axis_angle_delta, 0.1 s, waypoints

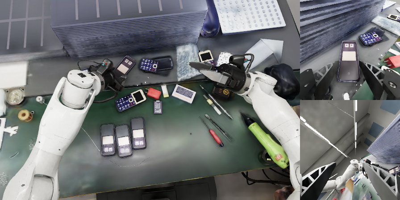R 450 -158 220, 26 87 41, 70 12 -71, 73. L 572 92 17, 47 -48 -74, -71 -71 1, 53. Camera 167 32 870, 31 -5 -95, -16 -99 0

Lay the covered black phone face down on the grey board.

right position: 0.1 -0.1 0.0; rotation: -0.53 -0.46 0.71 0.5; gripper: 7.4
left position: 0.0 0.0 0.0; rotation: 0.48 0.86 0.13 0.4; gripper: 4.3
